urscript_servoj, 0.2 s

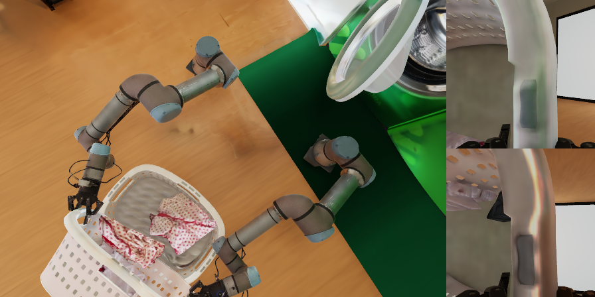R joints 254 -20 41 -202 -108 1, -992 -190 473, -83 56 2, -56 -83 2, 39. L joints -104 -28 57 -212 -52 -179, -967 360 472, -91 -41 2, -41 91 2, 39. Camera -602 61 1700, 18 0 -98, 58 -81 10
servoj([4.4343, -0.3497, 0.7112, -3.5174, -1.8773, 0.0249]) # right
rq_move(140) # right
servoj([-1.8224, -0.4873, 0.9993, -3.6989, -0.9046, -3.1157]) # left
rq_move(142) # left

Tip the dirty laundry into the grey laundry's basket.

servoj([4.4303, -0.3532, 0.7471, -3.5979, -1.8809, 0.0347]) # right
rq_move(255) # right
servoj([-1.8228, -0.4804, 1.0148, -3.7820, -0.8962, -3.1027]) # left
rq_move(254) # left
